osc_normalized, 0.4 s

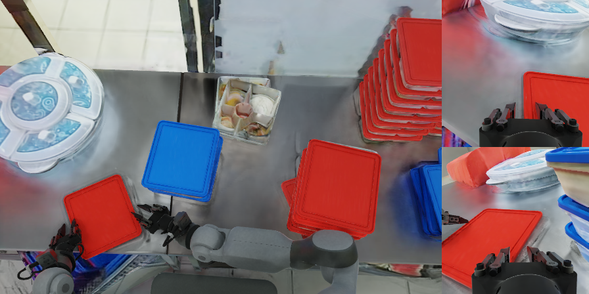R 421 266 21, 36 83 -43, 85 -48 -21, 32. L 360 475 22, 72 29 -63, 49 -86 17, 36. Camera 117 -35 1261, 41 3 -91, 7 -100 0

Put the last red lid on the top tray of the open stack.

[-0.039, 0.075, -0.047, 0.000, 0.000, 0.000, 0.31, 0.037, -0.072, -0.044, 0.000, 0.000, 0.000, 0.21]
